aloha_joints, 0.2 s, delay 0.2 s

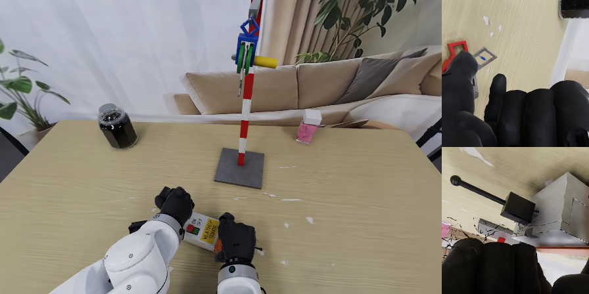R joints -107 -82 49 -100 -112 37 18, 355 -40 37, 36 29 -89, -91 33 -26, 75, tips -18 -83 212, 2 -189 207, -4 -128 129, 4 -129 100, 23 -132 101. L joints 85 -58 -44 -113 121 -10 -46, 408 140 89, 17 46 -87, 93 -36 -1, 30, tips -16 140 196, -4 172 188, -21 139 96, -6 135 87, 10 128 81. Camera 161 -12 621, 68 1 -74, 0 -100 -1
[1.487, -1.008, -0.764, -1.969, 2.106, -0.178, -0.808, 0.32, -0.016, 0.140, 0.196, -0.004, 0.172, 0.188, -0.021, 0.139, 0.096, -0.006, 0.135, 0.087, 0.010, 0.128, 0.081, -1.869, -1.440, 0.862, -1.737, -1.949, 0.648, 0.322, 0.77, -0.018, -0.083, 0.212, 0.002, -0.189, 0.207, -0.004, -0.128, 0.129, 0.004, -0.129, 0.100, 0.023, -0.132, 0.101]

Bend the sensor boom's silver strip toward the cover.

[1.476, -1.020, -0.768, -2.012, 2.103, -0.210, -0.862, 0.36, -0.016, 0.140, 0.196, -0.004, 0.172, 0.188, -0.021, 0.139, 0.096, -0.006, 0.135, 0.087, 0.010, 0.128, 0.081, -1.872, -1.437, 0.865, -1.737, -1.949, 0.652, 0.321, 0.33, -0.018, -0.084, 0.212, 0.001, -0.190, 0.207, -0.004, -0.128, 0.129, 0.004, -0.129, 0.100, 0.023, -0.132, 0.101]
